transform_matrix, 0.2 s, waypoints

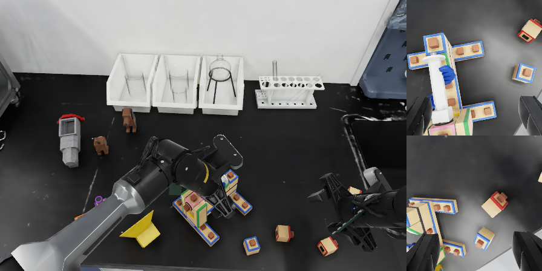R 295 -224 175, 36 34 -87, -67 -56 -49, 56. L 331 5 187, 27 -38 -88, -83 -56 -1, 71. Camera -1 24 766, 65 3 -76, 5 -100 0
right matrix: 0.652 -0.667 0.360 0.295 -0.757 -0.559 0.337 -0.224 -0.024 -0.493 -0.870 0.175; gripper: 0.056
left matrix: 0.490 -0.829 0.268 0.331 -0.735 -0.558 -0.384 0.005 0.469 -0.009 -0.883 0.187; gripper: 0.071

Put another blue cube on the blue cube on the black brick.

right matrix: 0.652 -0.668 0.359 0.295 -0.758 -0.558 0.338 -0.224 -0.025 -0.493 -0.870 0.175
left matrix: 0.379 -0.878 0.293 0.323 -0.740 -0.477 -0.474 -0.026 0.556 -0.037 -0.830 0.189; gripper: 0.062
